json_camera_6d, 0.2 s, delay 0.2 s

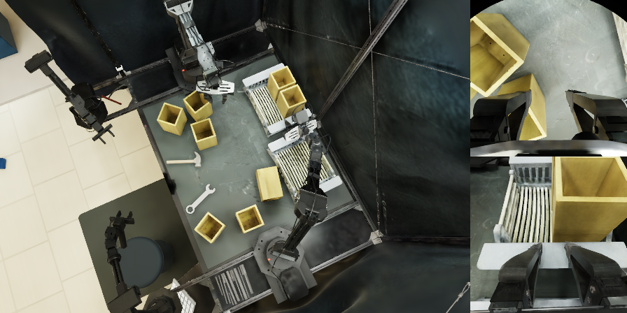R 245 -167 1410, -36 -61 71, 90 -42 9, 30. L -77 -234 1330, 6 32 95, 100 3 -7, 39. Camera 1426, 0 -24 -97
{"right": {"position": [0.245, -0.167, 1.410], "rotation": [-0.246, -0.669, -0.702, 0.901, -0.425, 0.089], "gripper": 0.030}, "left": {"position": [-0.077, -0.234, 1.330], "rotation": [0.053, -0.947, 0.316, 0.997, 0.032, -0.070], "gripper": 0.039}}

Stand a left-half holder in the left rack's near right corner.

{"right": {"position": [0.239, -0.161, 1.420], "rotation": [-0.253, -0.682, -0.687, 0.894, -0.437, 0.105], "gripper": 0.030}, "left": {"position": [-0.145, -0.211, 1.333], "rotation": [0.161, -0.967, 0.195, 0.986, 0.148, -0.078], "gripper": 0.040}}
